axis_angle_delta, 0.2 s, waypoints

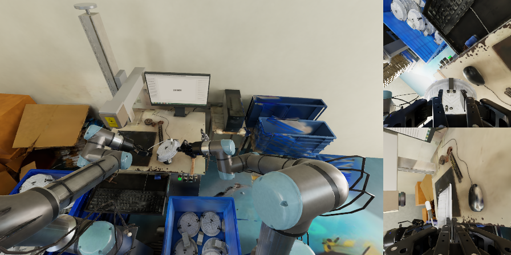R 449 128 200, 23 83 -50, -13 -49 -86, 5. L 411 298 194, 14 -72 -68, 67 58 -47, 36. Camera -64 26 952, 68 4 -73, 8 -100 1

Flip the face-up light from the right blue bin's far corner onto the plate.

right position: -0.1 0.2 0.1; rotation: 0.50 0.77 0.40 0.2; gripper: 0.0
left position: 0.0 -0.1 -0.1; rotation: -0.62 0.55 -0.56 0.1; gripper: 3.6
